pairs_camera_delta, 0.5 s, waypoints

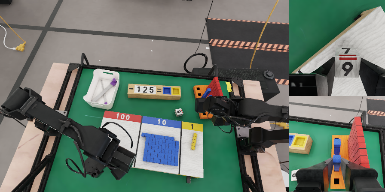R 300 10 768, -5 -33 94, 100 -5 4, 14. L -126 233 661, -1 46 89, -68 -66 33, 29. Camera 824, 2 -45 -89

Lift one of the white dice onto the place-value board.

R: position x=+0 y=+0 z=+0 grip=-14 | L: position x=+2 y=+2 z=+9 rotation rx=+0.5 ry=+0.1 rz=-0.3 grip=-29
